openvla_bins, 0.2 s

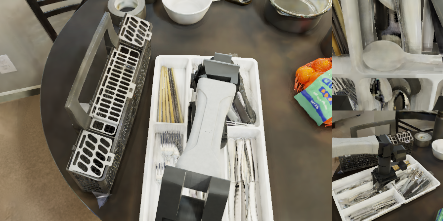R 89 100 768, -2 50 86, 100 8 -2, 38. Camera 759, -1 -50 -87

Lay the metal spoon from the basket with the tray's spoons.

128 130 131 126 129 128 115
